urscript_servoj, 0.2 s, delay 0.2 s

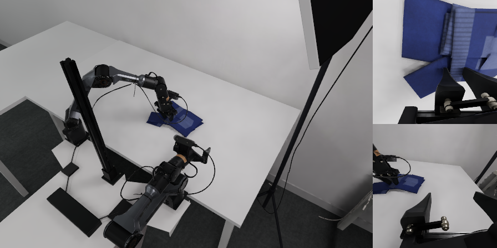R joints 0 1 1 2 20 -6, 179 -289 144, 94 2 -33, 5 -99 11, 100. L joints -44 123 -94 1 56 -40, 336 -15 32, 10 -10 -99, -8 -99 10, 37. Camera -423 -622 1002, 58 37 -73, 55 -83 1
servoj([0.0050, 0.0144, 0.0124, 0.0393, 0.3561, -0.1061]) # right
rq_move(0) # right
servoj([-0.7626, 2.1548, -1.6432, 0.0103, 0.9833, -0.6963]) # left
rq_move(161) # left

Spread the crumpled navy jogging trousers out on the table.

servoj([-0.7622, 2.1654, -1.6243, 0.0284, 0.9542, -0.6956]) # left
rq_move(164) # left
